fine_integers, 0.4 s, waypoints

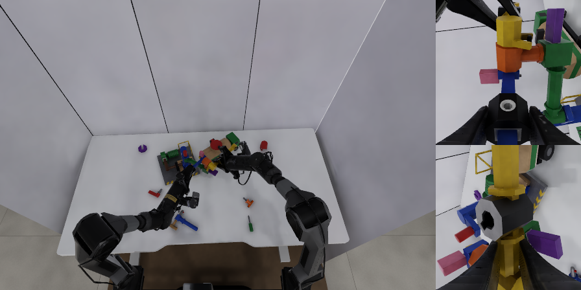R 403 -15 189, 37 68 -63, -52 -42 -75, 16. L 348 96 207, 92 -37 -13, -8 15 -99, 34. Camera -105 -28 1071, 56 1 -83, 2 -100 -1
40305,-1456,18858,-20981,8295,-1220,1578,34834,9580,20741,-9809,16364,-13345,3388

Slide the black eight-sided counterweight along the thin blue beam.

40309,-1457,18858,-20981,8296,-1222,0,35054,9397,20425,-9827,16505,-13297,0
